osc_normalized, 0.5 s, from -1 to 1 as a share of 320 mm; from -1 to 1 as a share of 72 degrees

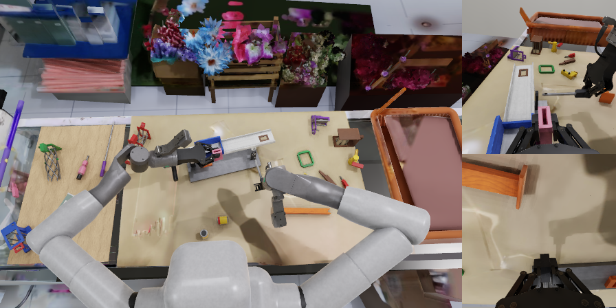R 374 -164 68, 25 6 -97, -22 97 1, 12. L 471 1 157, 18 -95 -26, -97 -21 8, 16. Camera 41 -40 1125, 40 -1 -92, -3 -100 -1

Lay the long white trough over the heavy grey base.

[0.000, 0.000, 0.000, 0.000, 0.000, 0.000, 1.00, -0.015, -0.003, -0.019, 0.012, -0.049, -0.004, 1.00]
